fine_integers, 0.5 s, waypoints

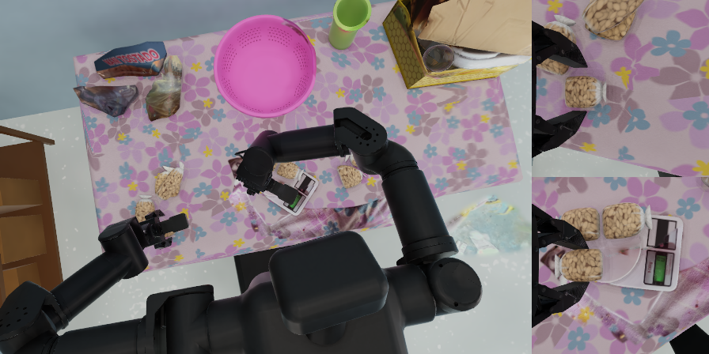R 277 67 49, 2 0 -100, -78 62 -2, 57. L 174 419 21, 1 1 -100, -99 -14 -1, 78. Camera 216 56 1175, 6 -1 -100, -18 -98 0
27723,6723,4905,-13602,28126,-173,5749,17426,41920,2063,-23623,20561,2,7780

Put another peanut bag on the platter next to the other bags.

27498,6839,4685,-13512,28190,-77,7249,17120,41721,1691,-23778,20386,-36,1860
